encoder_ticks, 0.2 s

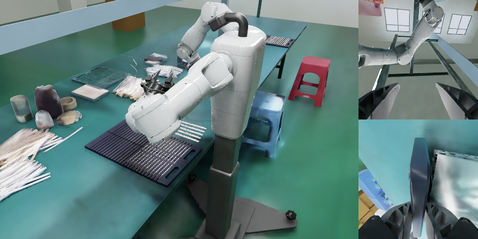R joints -158 59 89 -73 53 15 70, 289 -487 77, -57 -29 -77, 81 -37 -46, 15. L joints 41 -4 -4 -124 96 39 48, 270 67 333, 16 -93 35, 99 14 -8, 54. Camera -352 1010 803, 43 -73 -53, -86 -51 0
251,2714,3061,1216,2652,2219,2841,15,2519,2000,1998,637,3143,2497,2597,54

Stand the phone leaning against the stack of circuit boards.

228,2716,3068,1239,2655,2213,2844,0,2519,2000,1998,637,3143,2497,2597,55
